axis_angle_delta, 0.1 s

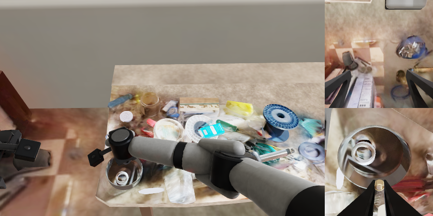R 416 172 80, 0 -1 -100, 91 41 0, 14. L 285 422 298, -1 1 -100, -100 0 1, 89. Camera 23 30 854, 63 2 -78, 0 -100 -2

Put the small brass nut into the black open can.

right position: 0.6 0.6 -1.7; rotation: 0.86 -0.22 -0.47 0.2; gripper: 0.0
left position: 0.0 0.0 0.0
